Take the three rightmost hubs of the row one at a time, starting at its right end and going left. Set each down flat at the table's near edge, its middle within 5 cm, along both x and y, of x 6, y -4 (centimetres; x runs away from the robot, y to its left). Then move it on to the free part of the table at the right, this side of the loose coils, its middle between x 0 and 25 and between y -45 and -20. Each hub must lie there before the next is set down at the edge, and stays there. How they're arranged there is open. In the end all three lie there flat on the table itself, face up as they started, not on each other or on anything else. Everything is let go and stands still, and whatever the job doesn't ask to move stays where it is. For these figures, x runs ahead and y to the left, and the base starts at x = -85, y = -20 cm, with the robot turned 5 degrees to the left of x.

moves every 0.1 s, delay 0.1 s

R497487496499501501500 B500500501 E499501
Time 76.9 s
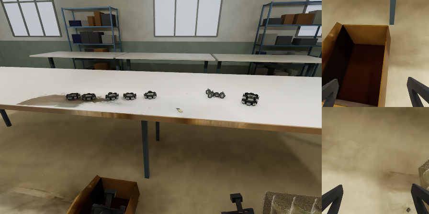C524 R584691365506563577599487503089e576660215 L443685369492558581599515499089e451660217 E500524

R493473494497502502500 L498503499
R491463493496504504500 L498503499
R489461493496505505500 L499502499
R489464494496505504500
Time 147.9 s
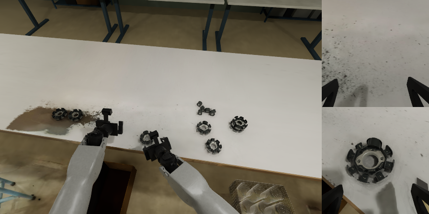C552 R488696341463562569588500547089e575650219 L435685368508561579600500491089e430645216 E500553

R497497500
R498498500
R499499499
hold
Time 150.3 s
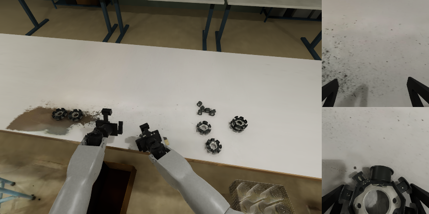C552 R476696353461563567587501549084e565648232 L435685368508561579600500491089e430645216 E500553

R531479499501504500490
R541490500501506499490
R541497498501507500490
R538501494500507500490
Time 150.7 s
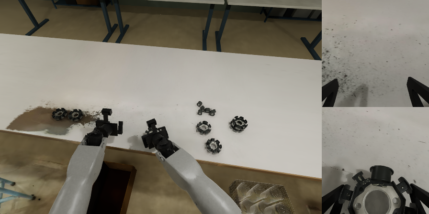C552 R489691354466562571590500543084e570649227 L435685368508561579600500491089e430645216 E500553

R538501495500508500490
R537498497500508500490
R537497497501508501490
R537495498501509501490
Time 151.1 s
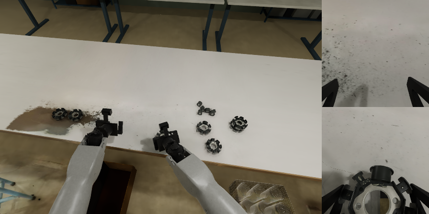C552 R504693352475563574595500532084e575650220 L435685368508561579600500491089e430645216 E500553

R537496497501509500490
R537498497500508500490
R537498497500506500490
R536498497501506500490
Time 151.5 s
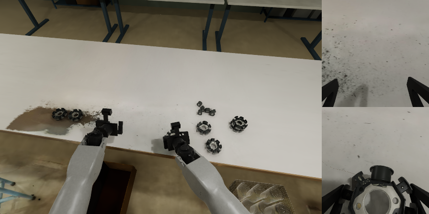C552 R518692351483563576598501522084e579650215 L435685368508561579600500491089e430645216 E500553

R525498498501504500490
R519500499
R519501500501502500490
R519500501e505498494
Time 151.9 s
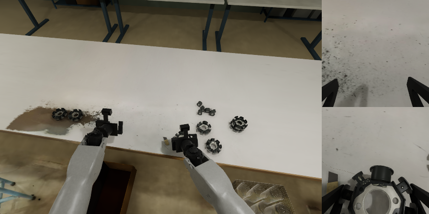C552 R527694350487563577599500517084e582649211 L435685368508561579600500491089e430645216 E500553

R518500500
R510498500
R506500500
R505502501
